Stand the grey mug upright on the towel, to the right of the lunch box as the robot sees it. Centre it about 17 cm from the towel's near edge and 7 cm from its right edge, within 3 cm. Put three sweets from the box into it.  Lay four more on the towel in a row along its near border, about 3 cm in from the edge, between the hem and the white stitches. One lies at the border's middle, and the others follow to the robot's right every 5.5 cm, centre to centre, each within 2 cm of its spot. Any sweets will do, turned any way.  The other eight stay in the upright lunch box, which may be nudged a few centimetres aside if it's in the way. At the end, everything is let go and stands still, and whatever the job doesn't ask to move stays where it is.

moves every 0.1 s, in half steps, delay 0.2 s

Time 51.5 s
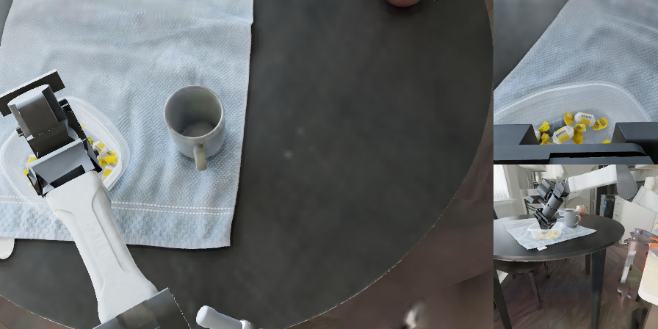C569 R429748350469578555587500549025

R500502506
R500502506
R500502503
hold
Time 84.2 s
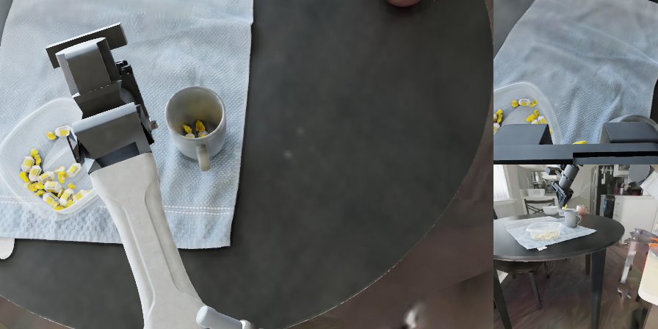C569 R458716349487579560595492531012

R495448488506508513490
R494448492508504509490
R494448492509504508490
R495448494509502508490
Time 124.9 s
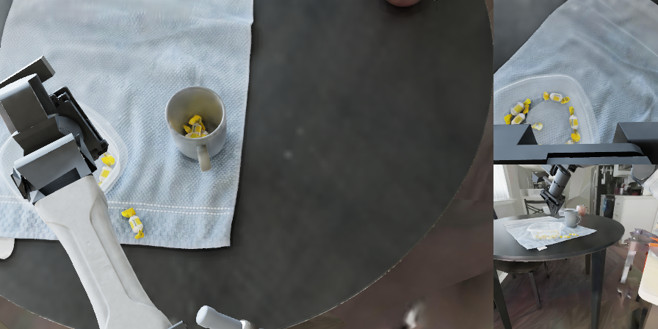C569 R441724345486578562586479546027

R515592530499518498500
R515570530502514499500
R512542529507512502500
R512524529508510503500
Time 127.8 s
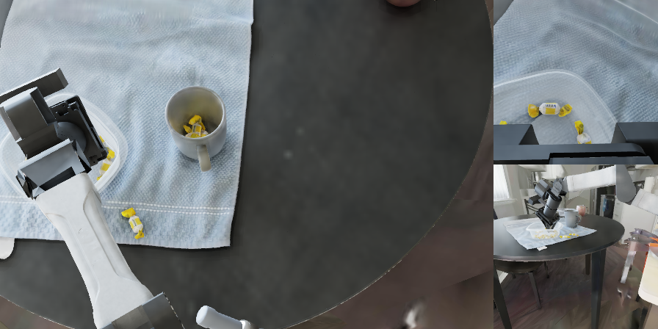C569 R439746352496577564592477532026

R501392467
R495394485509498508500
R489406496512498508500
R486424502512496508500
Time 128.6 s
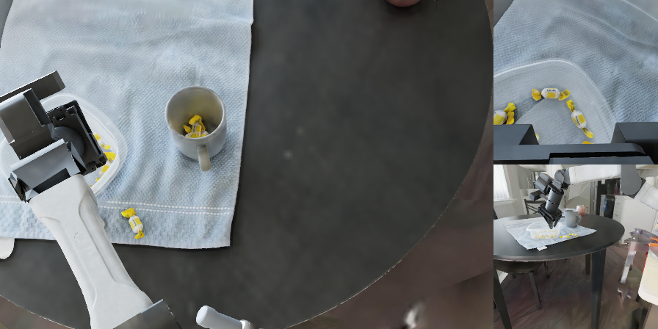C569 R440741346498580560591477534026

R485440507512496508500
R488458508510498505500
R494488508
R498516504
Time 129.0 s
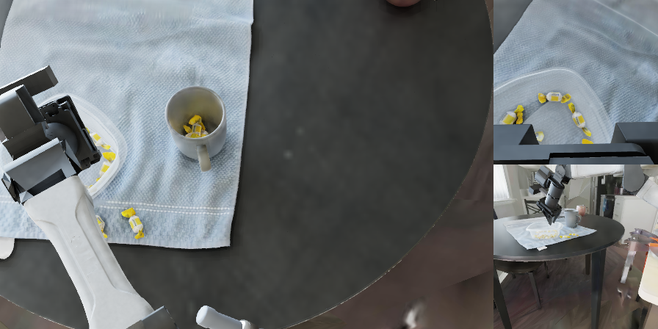C569 R439733346495577563592478534026

R501528502
R503530500
R503530500
R503530500
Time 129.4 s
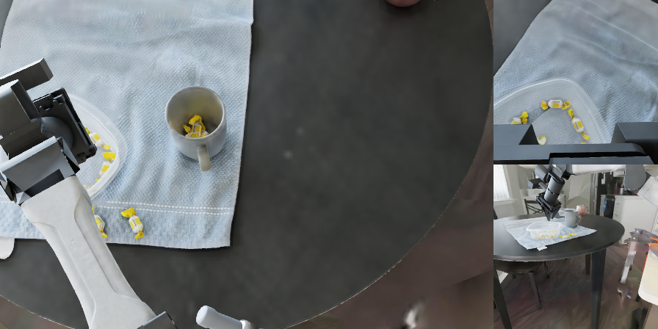C569 R438729347494575565592479533025

R503528500
R503520500
R502510499
hold
R501494502
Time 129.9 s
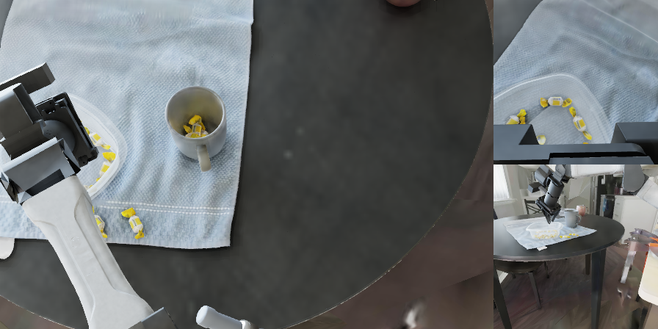C569 R438733347495577564591478534025

R501494502
R501494502
R501492502
R500494500
R501494502
R501502507501498502500
R502510514503496500500
R502528527503492500500
R501544536504486502500
R503556537503486500500
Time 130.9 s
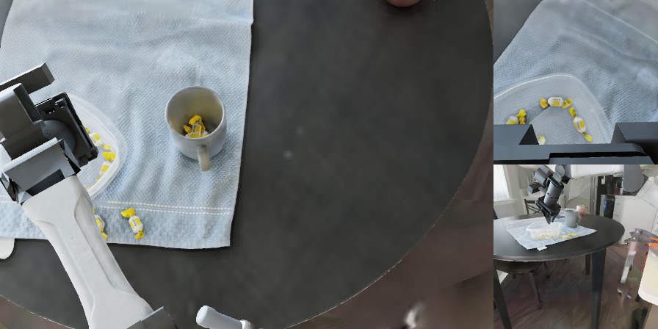C569 R438733348494576564591477535025

R506560535500488500500
R504554526500490500500
R499546517498492501500
R496532514500494503500
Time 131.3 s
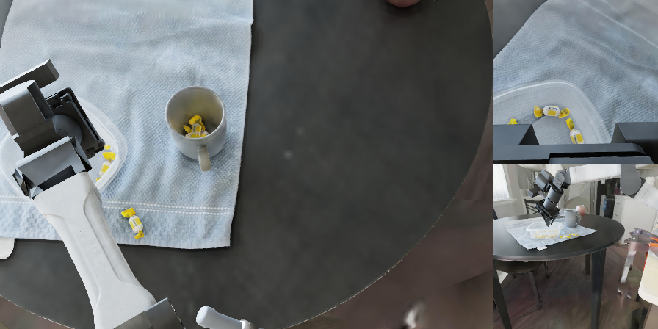C569 R439739353491575566589476539025

R496530514
R500536513
R502540512
R503530510
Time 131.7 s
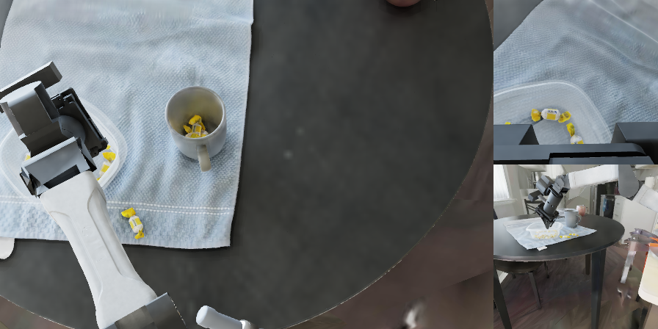C569 R438742355490574566588476541025

R502516509
R499506508
R501506507
R500508506
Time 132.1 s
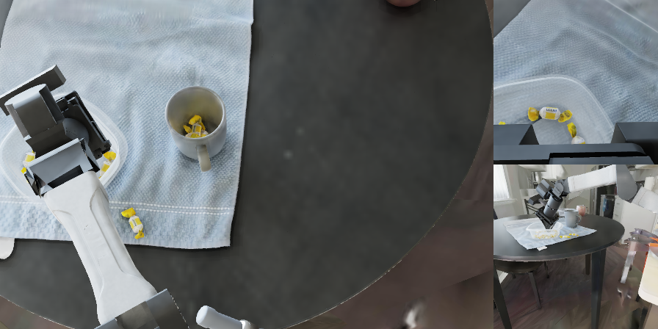C569 R439746355490575565588476541025

R500508506
R501508504
R503508503
R501508502
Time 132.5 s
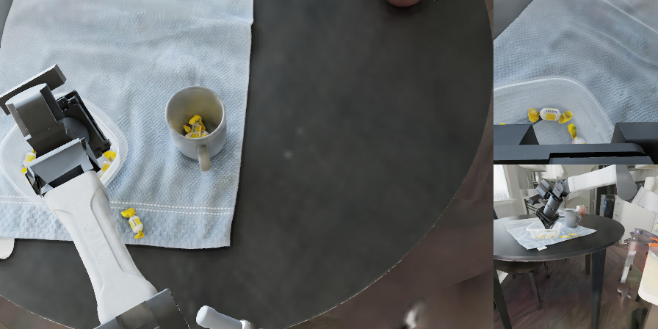C569 R438746355489575565588477541025

R502508499
R500506497
R502506496
R502506496
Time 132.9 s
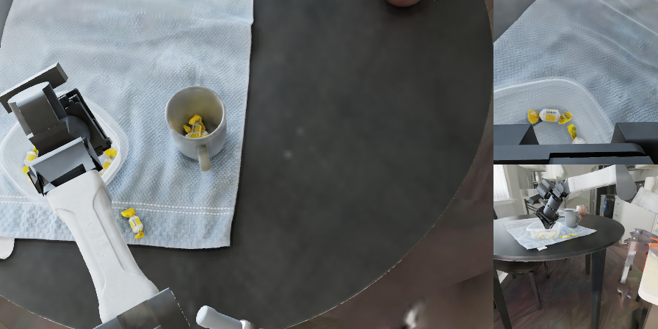C569 R438746356488574566588477541025

R502506496
R502506496
R502506496
R502506496
R502506496
R502506496
R502506496
R502506496
R502506496
R502506496
R502506496
R502506496
R502508496499500498494
R502512496499500498494
R502512496499500498477
R498512491496500501482
R498508488494500500488
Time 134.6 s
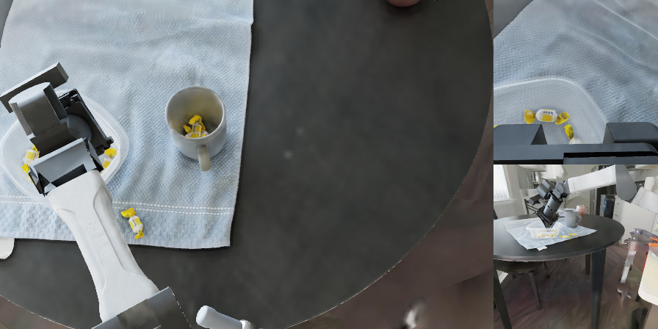C569 R439746357490573567588475540015

R498508488494500500488
R498508488494500500488
R499506490
R499506490
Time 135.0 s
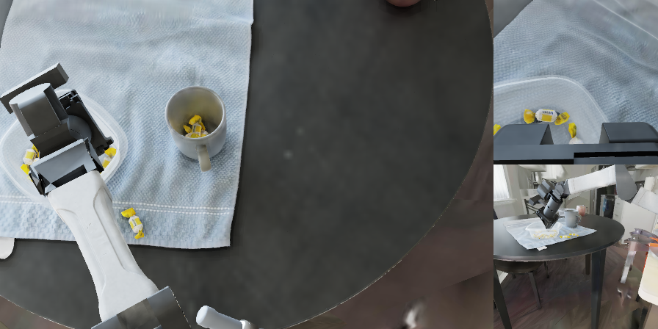C569 R439746358490573568588475540012

R498476488497500503490
R498448488500500503490
R495402488507500505490
R495356488512500508490
R498324488518500511490
R495294494526500515490
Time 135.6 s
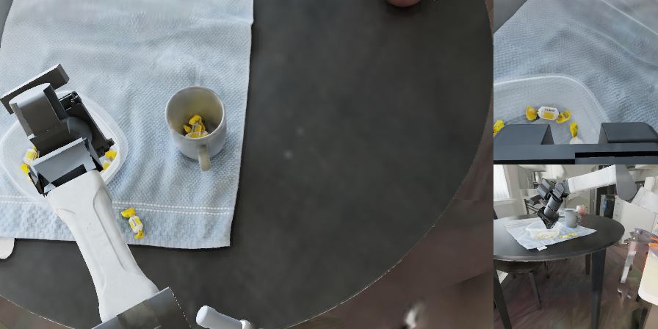C569 R440746355491576565588476541011

R497294500529500515490
R502314499527500514490
R498358504523500512490
R497396508519500510490
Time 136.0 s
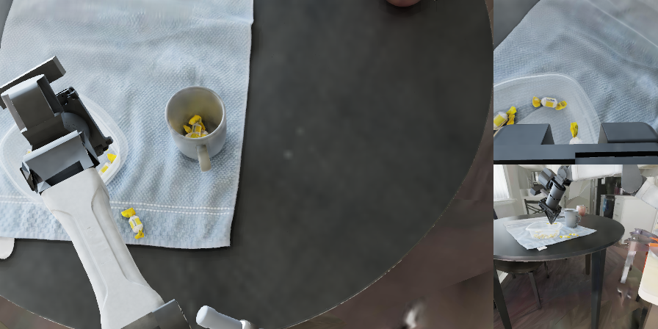C569 R442733351490576564588476541011

R493418511518500509490
R492420515519500510490
R490416519522500510490
R490416522522500510490
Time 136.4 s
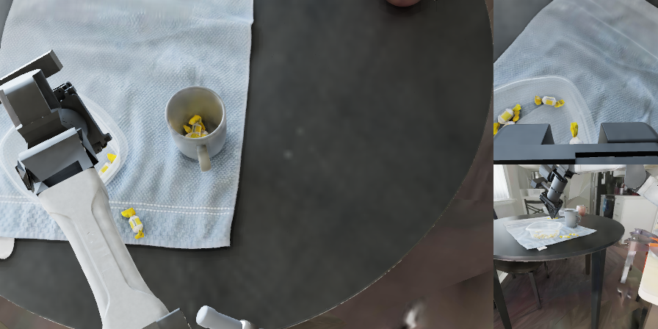C569 R443728349490577564588477542011

R488418520522500510490
R490422519521500509490
R493442514516500507490
R495468510511500504490
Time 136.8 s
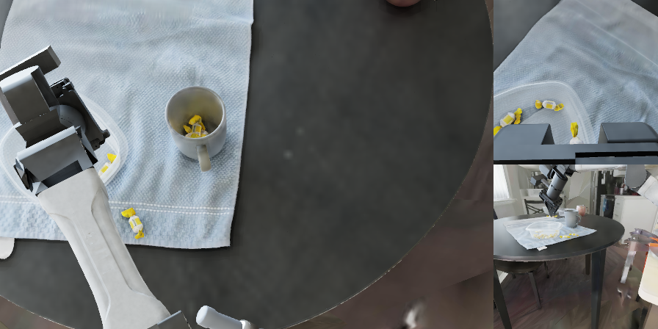C569 R442723350489574566588477541011

R498500504
R502524499
R503538495492500494490
R505536493492500494490
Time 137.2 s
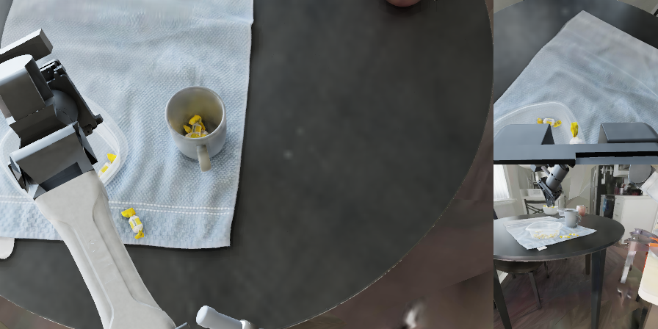C569 R441713353485567573590478539011

R505532493492500494490
R505528496493500495490
R503520497495500497490
R502518499
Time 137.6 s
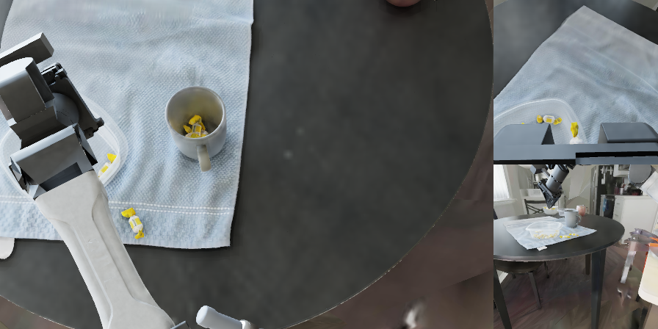C569 R441715352486568572589477539011

R502518499
R500514500
R501502502
R500490503
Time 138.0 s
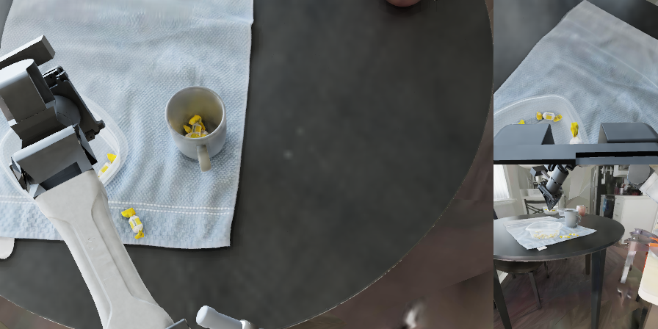C569 R441718352487570570589477539011

R498484504
R498488504
R500492503
hold
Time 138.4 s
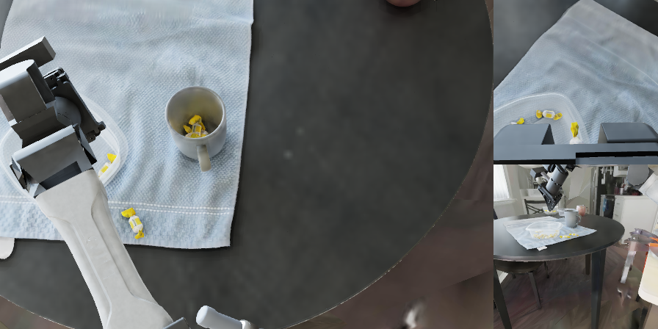C569 R441718352487570570589477540011

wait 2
R512498490
R523498478
R549494450497498500490
R562466437503494503490
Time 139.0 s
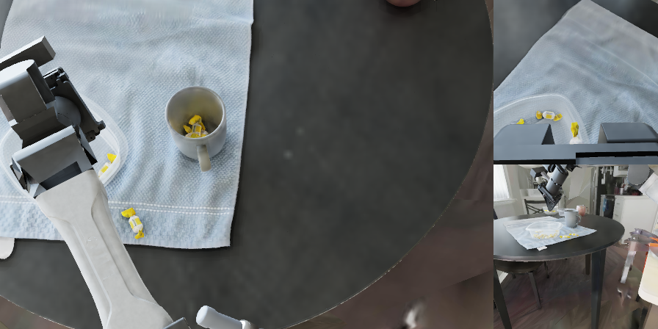C569 R442720351488571569589477540011

R583436424509494508490
R596422418515492511490
R602430410513490510490
R600446404512488508490
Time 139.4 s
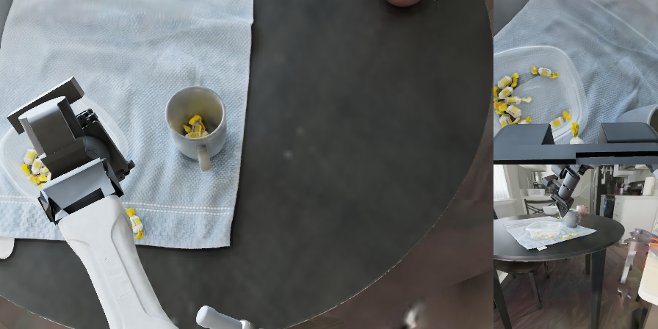C569 R454724336491578562587476544011

R568514434508490506490
R539576459507490505490
R506616492505492506490
R490630503505492506490
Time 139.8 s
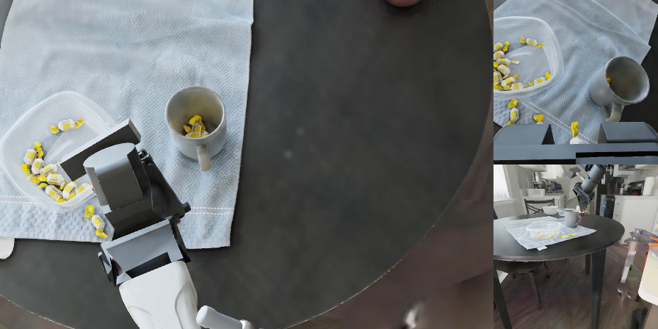C569 R472720321489576564586476544010

R483596520509494508490
R482568526512496508490
R485540523512496508490
R487528519511498509490
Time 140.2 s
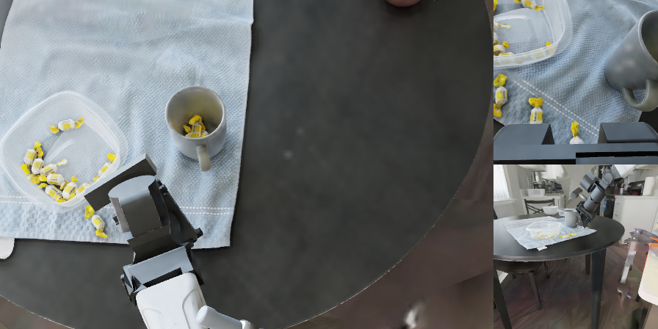C569 R473741319489578561585476546010

R491520511508498506490
R493518501504498505490
R495514497
R498514494
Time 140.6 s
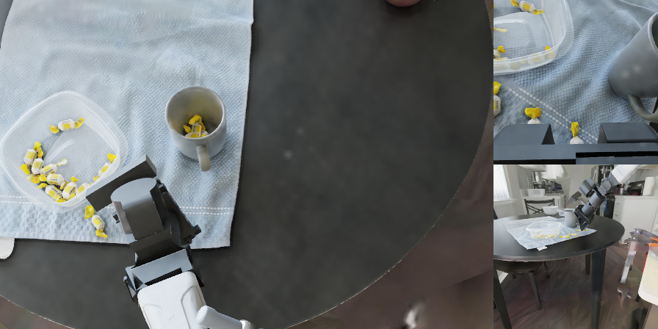C569 R472744322487575565586475546010

R498514491
R498516491
R499514490497498503516
R498508494497498503516
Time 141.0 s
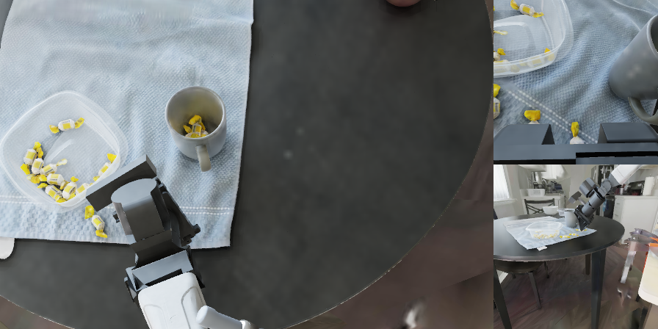C569 R472744323487574566586475545010

R499502498498498501515
hold
hold
hold
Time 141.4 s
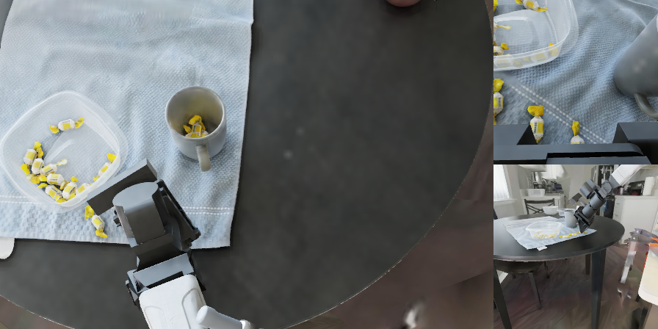C569 R471746321485575565585477547027

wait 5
R495488510504500502500
R493478519507500502500
R495450515505500503500
R496424511
R500388500503500500515
R504356489500502500515
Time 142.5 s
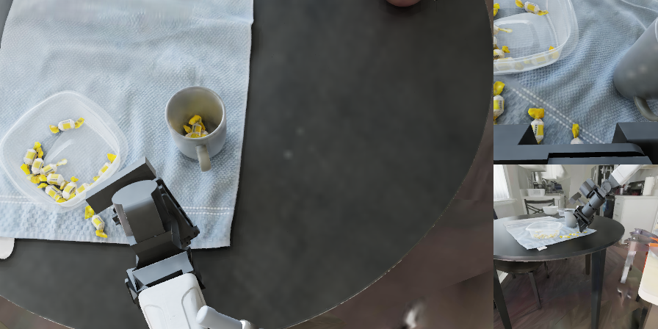C569 R471744322484574565585477547026

R488340492500510506508
R472342495496518511500
R436400499487540524500
R409460498476558534500
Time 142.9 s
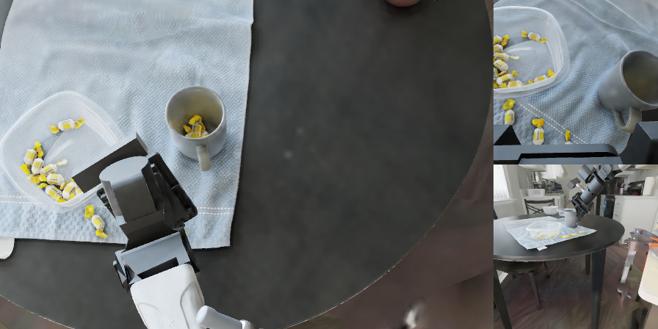C569 R470729324484574565585477547043

R392516506468572540500
R389554508461580544500
R396552510462586545500
R396530517468590546500
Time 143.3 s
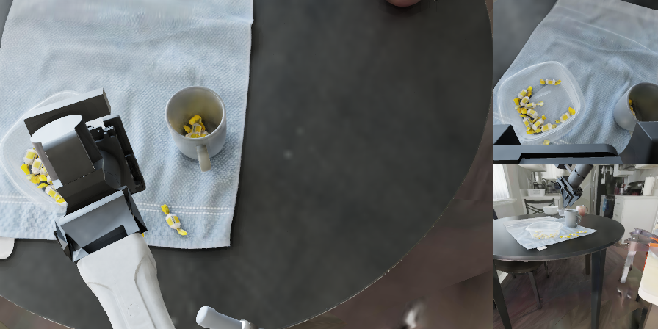C569 R454713330483571568595493531042

R408506518481582545500
R419498513487574543500
R449504499489560536500
R464508501493550529500
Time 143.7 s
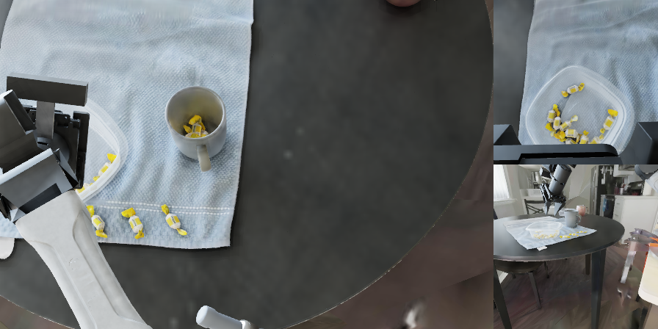C569 R432721335488578561598518495042

R490510495493534516500
R499504498497524508500
R503496500500516506500
R504492502501510502500
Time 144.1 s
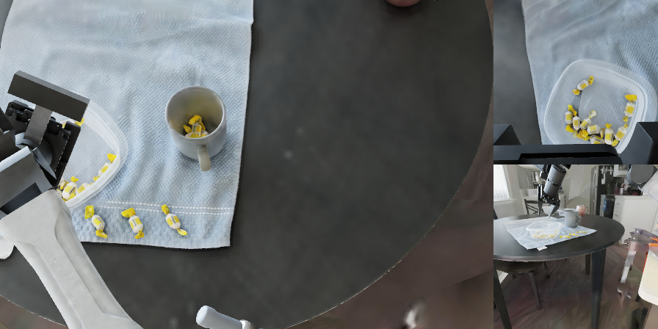C569 R424722336490579560590533472042

R504492502501508502500
R503494500503508500500
R503494500502506499500
R502494499
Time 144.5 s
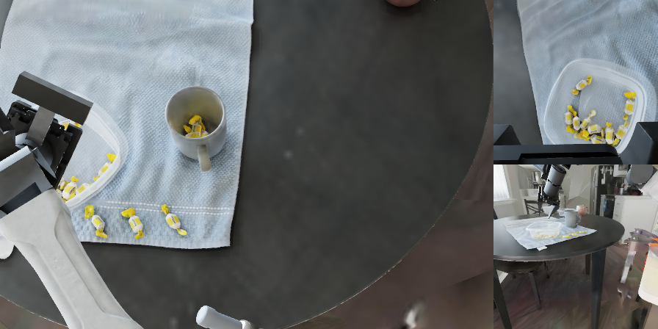C569 R424722336491579560588535468042

R500494497
hold
R500504497
R500504500
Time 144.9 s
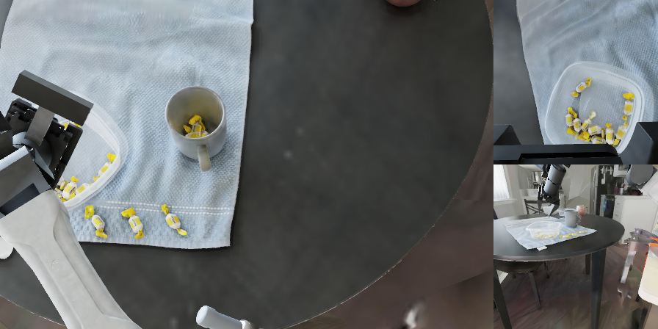C569 R424721336492578562588535467042

R500504500
hold
hold
hold
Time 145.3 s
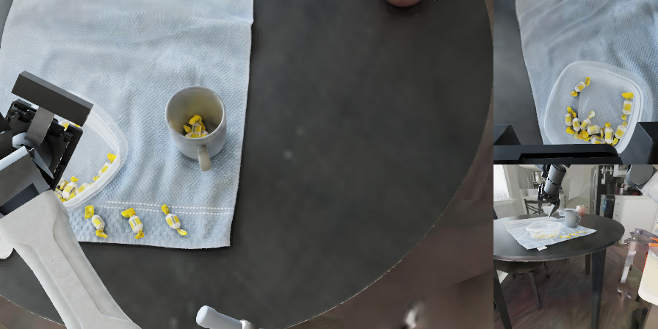C569 R424721336493579561588534466042

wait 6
R501510510501500502486
R500518521504500502486
R500538537507500499500
R500556550509500498500
R501580547505500496500
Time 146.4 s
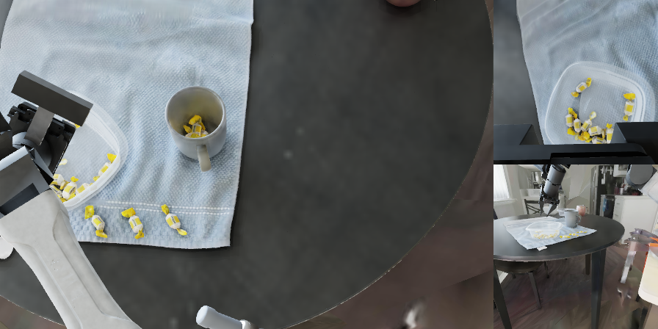C569 R423722337492578562588535467027

R505592540500500494500
R506582529499500493500
R506566519498500494500
R503542513
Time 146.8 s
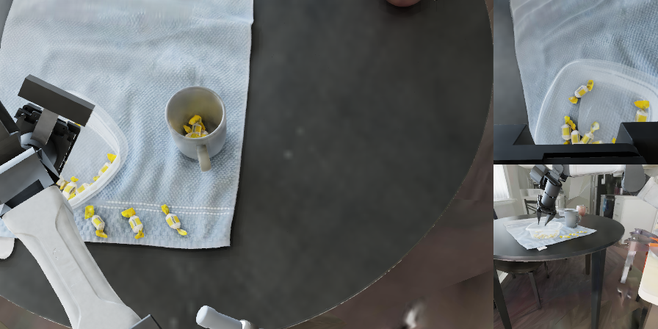C569 R422733341493578562588534468029

R502522512
R502510514504502499500
R500512513
R502516512
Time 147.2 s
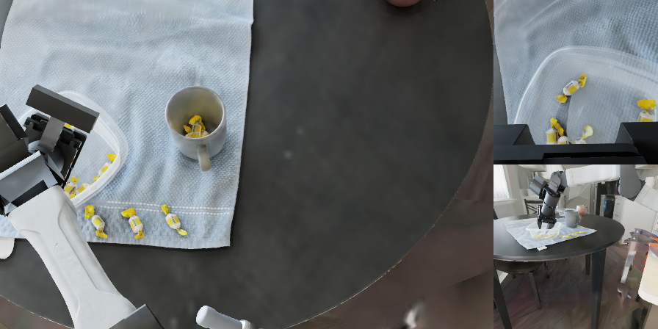C569 R422744342495580560589530467029

R503518510502502499500
R505514509
R505512506
R505504506
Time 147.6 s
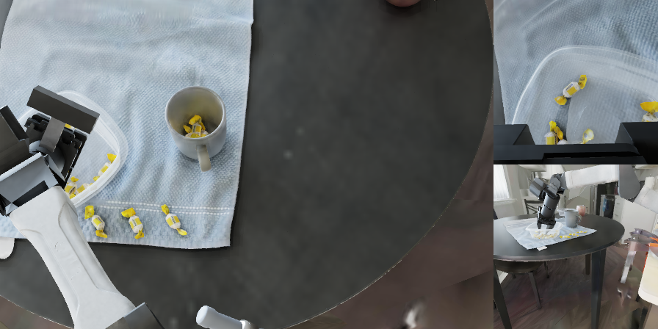C569 R422746343495580560589530467029

R505502503
R505502503
R504502505
R503502503
R503502503
hold
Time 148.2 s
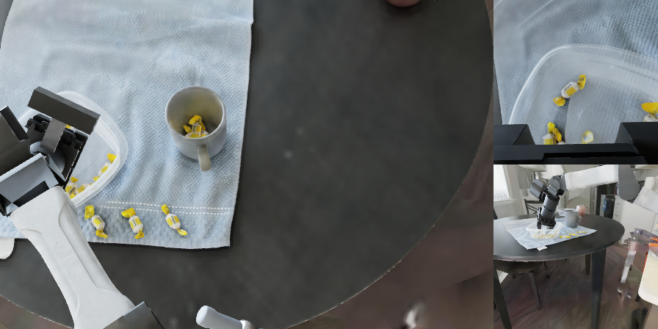C569 R422746343496580560589530467029

hold
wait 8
R502502499500500500491
R502504499500500500491
R502504499500498500478
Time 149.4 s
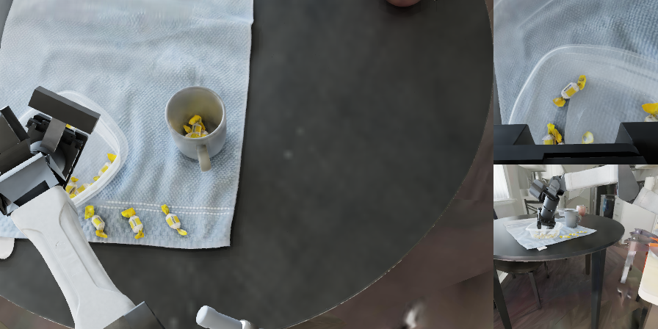C569 R422747343496580560589530466029

R499504498500498500481
R497502497500498500487
R497502497500498500487
R497502497500498500487
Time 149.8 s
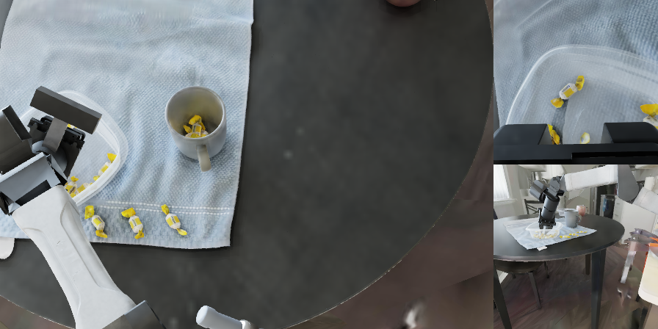C569 R423747344496580560589530466013

R497500497
R497500497
R500470497503500503490
R500442497505500503490
R503398497511500507490
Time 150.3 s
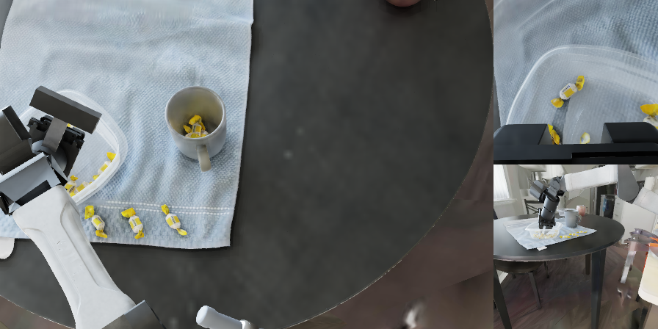C569 R422747344496579561589530467013

R503352500518500511490
R508324501520500514490
R514308504523500515490
R523340499518500511490
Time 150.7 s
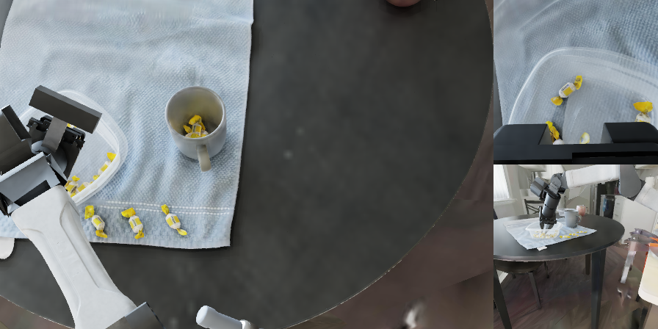C569 R423742343496579561589530467013

R529382494509500508490
R520426493504500505490
R511454491
R499464490
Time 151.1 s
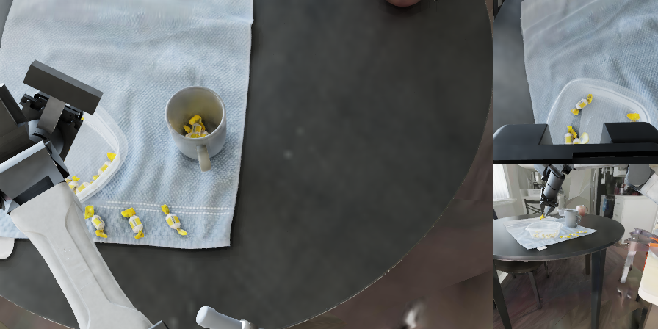C569 R426724344493574567588536469012

R494460492504496505490
R490456495505496506490
R489456496506498508490
R490456498506498508490
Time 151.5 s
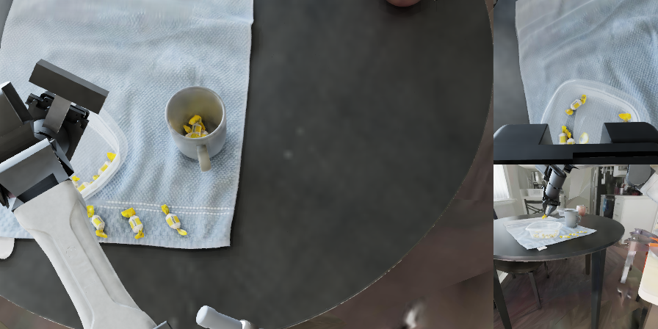C569 R429723343495575566588534468012

R493456501506498508490
R496462501505500506490
R496474501504500505490
R497490500
